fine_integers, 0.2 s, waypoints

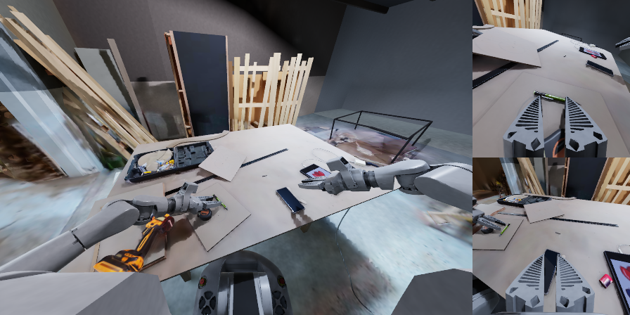R 363 -302 142, 57 51 -64, 67 -74 0, 29. L 353 146 30, 55 -60 -58, -62 -76 19, 59. Base. Camera -114 28 612, 84 0 -55, 0 -100 -1
36309,-30153,14189,-24298,-9325,-11323,2908,35340,14586,2992,23346,-7100,10816,5923,0,0,0

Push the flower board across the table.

36285,-30125,14180,-24292,-9322,-11310,2966,35237,14538,4368,23323,-7035,10689,5884,0,0,-3
